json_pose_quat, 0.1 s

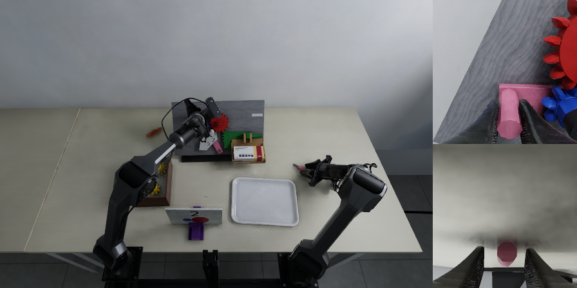R 393 -391 16, 42 57 -70, -81 59 0, 39. L 528 67 204, 77 5 -64, -54 -50 -68, 19. Camera -168 -41 1030, 56 3 -83, 4 -100 -1
{"right": {"position": [0.393, -0.391, 0.016], "rotation": [0.342, -0.418, 0.823, 0.175], "gripper": 0.039}, "left": {"position": [0.528, 0.067, 0.204], "rotation": [0.228, -0.790, 0.443, -0.356], "gripper": 0.019}}

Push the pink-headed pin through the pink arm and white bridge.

{"right": {"position": [0.393, -0.391, 0.017], "rotation": [0.343, -0.418, 0.823, 0.175], "gripper": 0.033}, "left": {"gripper": 0.000}}
